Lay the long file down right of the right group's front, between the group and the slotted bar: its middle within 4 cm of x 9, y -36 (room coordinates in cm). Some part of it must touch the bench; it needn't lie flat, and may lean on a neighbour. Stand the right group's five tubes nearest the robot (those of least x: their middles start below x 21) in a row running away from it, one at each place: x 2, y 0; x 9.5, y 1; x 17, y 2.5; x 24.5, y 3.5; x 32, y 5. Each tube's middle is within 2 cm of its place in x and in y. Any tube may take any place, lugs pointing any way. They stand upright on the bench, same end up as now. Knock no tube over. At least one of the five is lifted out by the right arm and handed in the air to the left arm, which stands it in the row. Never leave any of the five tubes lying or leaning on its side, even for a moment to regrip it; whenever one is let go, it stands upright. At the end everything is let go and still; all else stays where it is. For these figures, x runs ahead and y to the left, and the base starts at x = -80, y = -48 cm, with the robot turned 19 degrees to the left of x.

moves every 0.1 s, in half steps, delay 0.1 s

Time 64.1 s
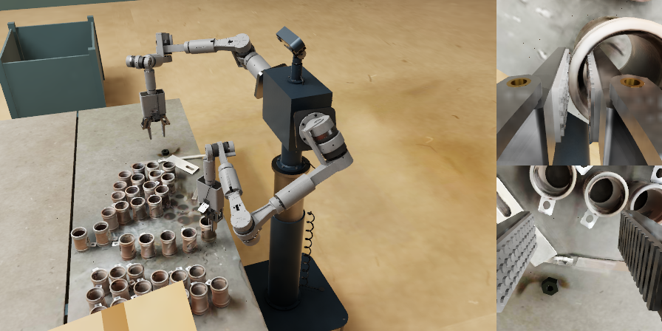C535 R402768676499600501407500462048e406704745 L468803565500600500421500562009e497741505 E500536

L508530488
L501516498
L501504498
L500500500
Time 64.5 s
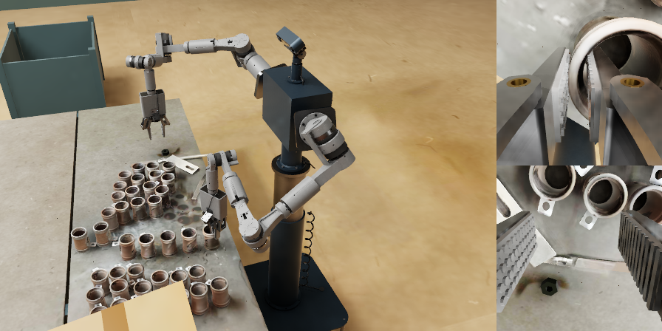C535 R402768676499600501408500462048e406704745 L469807563500600500421500561009e502744502 E500536

hold
L502500501500500500515
L502500501500500500515
L500480500500500500514
L500464500500500500506
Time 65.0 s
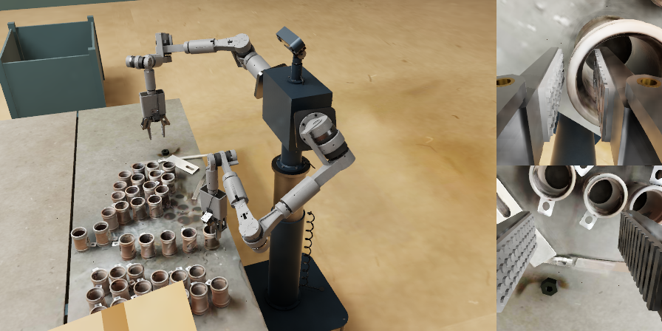C535 R402768676499600501408500462048e406704745 L470805564501600501421500562022e501743502 E500536

L493440489500500500508
L492420476500500500508e482472496
L480426444499498502527e501472475
L473442422501498503524
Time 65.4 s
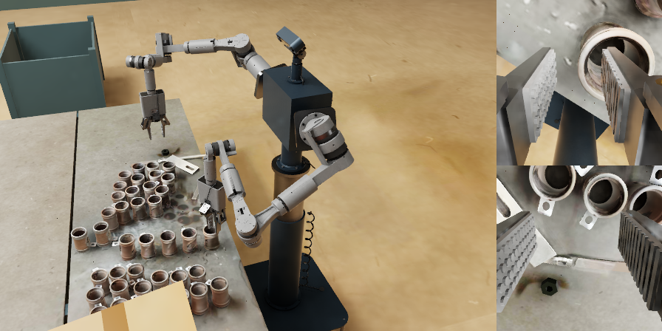C535 R402768676499600501408500462048e406704745 L467790556501600501421500562040e500737498 E500536

L478460431499498502525
L486474455500498500513
L495488479500500500507
L498498493
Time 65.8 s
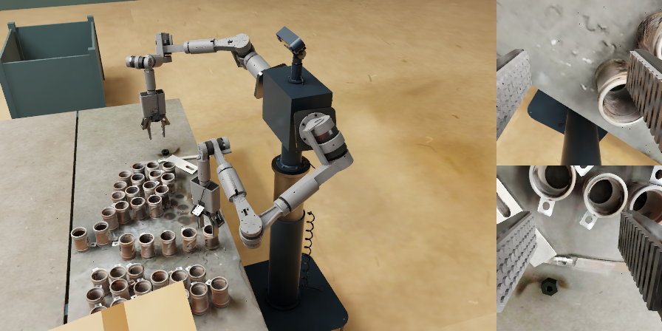C535 R402768676499600501408500462048e406704745 L465786547501600500421500561057e502733494 E500536

hold
hold
hold
hold
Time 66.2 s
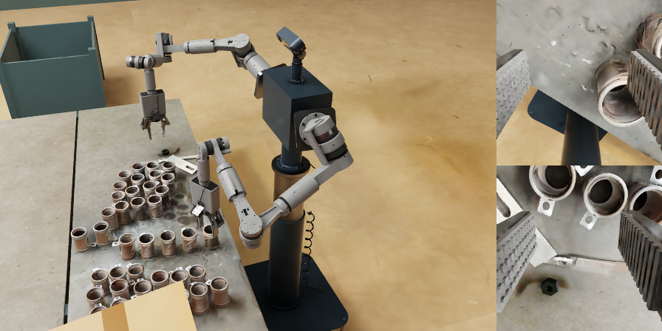C535 R402768676499600501408500462048e406704745 L465786547500600500421500561057e502733493 E500536

hold
hold
hold
hold
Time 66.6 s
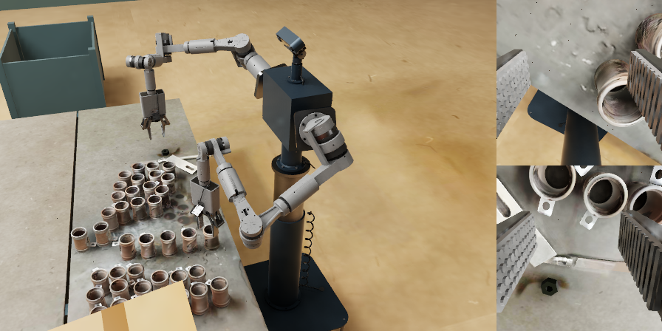C535 R402768676499600501408500462048e406704745 L465786547500600500421500561057e502733493 E500536

hold
hold
hold
hold
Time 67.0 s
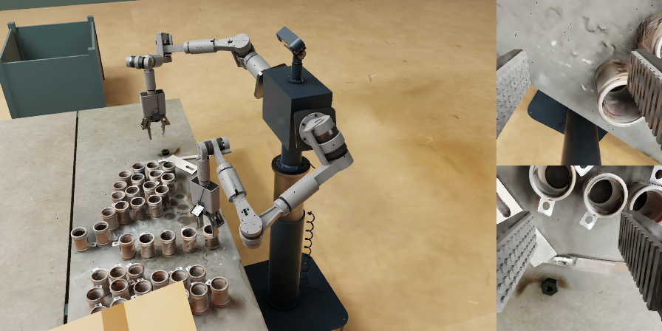C535 R402768676499600501408500462048e406704745 L465786547500600500421500561057e502733493 E500536

done
